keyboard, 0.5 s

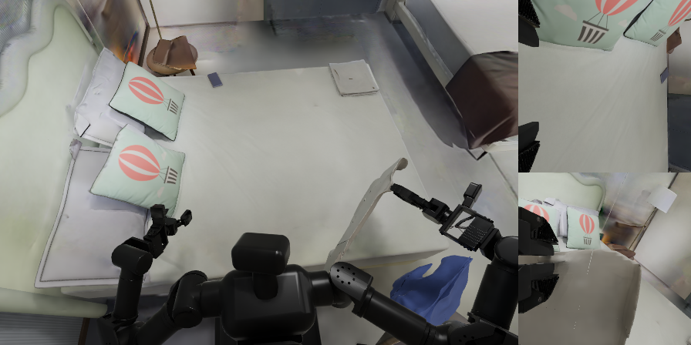R 458 832 418, -56 35 75, 58 82 5, 9. L -382 1115 471, 8 57 82, 100 -3 -8, 82. Camera 1394, -1 86 51, 100 2 0

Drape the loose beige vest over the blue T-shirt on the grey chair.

R> d36 r15 s46 k1 e4 x9
